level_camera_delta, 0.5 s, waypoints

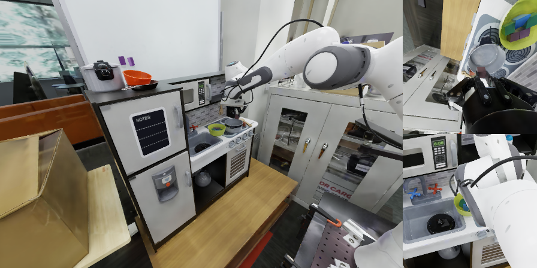R 225 367 917, 20 94 27, -85 3 52, 24. Camera 479, -3 48 88, 100 5 0

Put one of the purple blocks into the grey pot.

R503507515498504503476
